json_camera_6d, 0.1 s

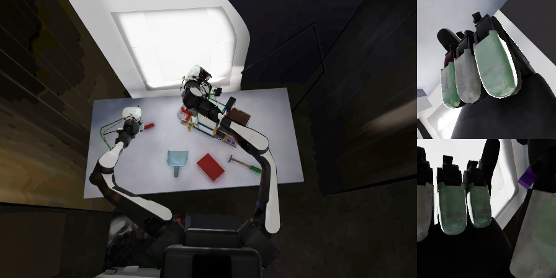R -12 -232 1017, -1 35 94, 27 90 -33, 38, tips 44 108 74, 49 45 80, 24 79 11, 36 79 -5, 51 78 -21. L -396 -91 1248, 30 20 93, -31 -90 30, 42, tips 20 -110 69, 21 -40 72, 16 -78 7, 32 -76 -5, 50 -74 -17. Camera 1191, 1 -35 -94
{"right": {"position": [-0.012, -0.232, 1.017], "rotation": [0.962, -0.251, 0.103, 0.271, 0.903, -0.334], "gripper": 0.038, "thumb": [0.044, 0.108, 0.074], "index": [0.049, 0.045, 0.080], "middle": [0.024, 0.079, 0.011], "ring": [0.036, 0.079, -0.005], "little": [0.051, 0.078, -0.021]}, "left": {"position": [-0.396, -0.091, 1.248], "rotation": [-0.902, 0.380, 0.206, -0.313, -0.902, 0.296], "gripper": 0.042, "thumb": [0.020, -0.110, 0.069], "index": [0.021, -0.040, 0.072], "middle": [0.016, -0.078, 0.007], "ring": [0.032, -0.076, -0.005], "little": [0.050, -0.074, -0.017]}}

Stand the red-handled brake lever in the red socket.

{"right": {"position": [-0.012, -0.232, 1.017], "rotation": [0.962, -0.251, 0.103, 0.272, 0.903, -0.333], "gripper": 0.044, "thumb": [0.044, 0.107, 0.074], "index": [0.049, 0.045, 0.080], "middle": [0.024, 0.079, 0.011], "ring": [0.036, 0.079, -0.005], "little": [0.051, 0.078, -0.021]}, "left": {"position": [-0.353, -0.088, 1.262], "rotation": [-0.840, 0.445, 0.310, -0.340, -0.877, 0.339], "gripper": 0.041, "thumb": [0.020, -0.110, 0.069], "index": [0.021, -0.040, 0.072], "middle": [0.016, -0.078, 0.007], "ring": [0.032, -0.076, -0.005], "little": [0.050, -0.074, -0.017]}}
